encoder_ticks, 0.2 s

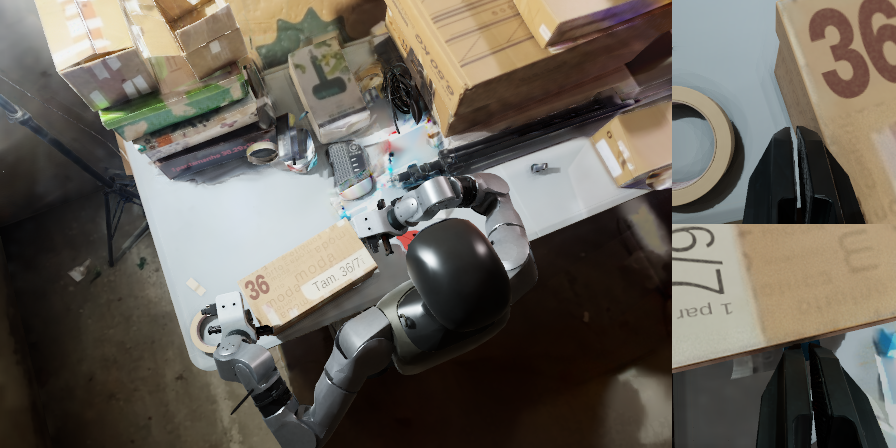R joints -61 -30 40 -31 74 86 -3, 189 41 117, 4 58 -81, 100 -10 -2, 2. L joints 38 54 58 -30 -34 66 -54, 145 331 116, 52 -16 -84, -19 -98 7, 1. Camera 4 187 1072, 25 -10 -96, -39 -92 0
1351,1702,2498,1695,2886,3023,2015,2,2483,2661,2710,1710,1661,2803,1437,1

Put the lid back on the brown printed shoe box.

1375,1676,2490,1658,2924,2992,1997,2,2501,2635,2718,1662,1649,2817,1428,4
